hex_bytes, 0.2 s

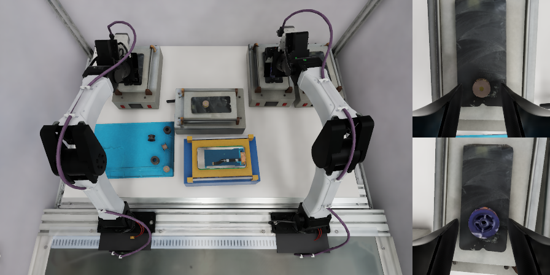R 264 716 537, -5 71 70, 100 -1 7, 64. L -291 717 513, -1 71 70, 100 1 1, 47. Camera 844, 0 94 34, 100 0 0

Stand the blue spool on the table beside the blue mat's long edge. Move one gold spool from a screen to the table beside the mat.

8008008008008008003B48008008008008008006FC
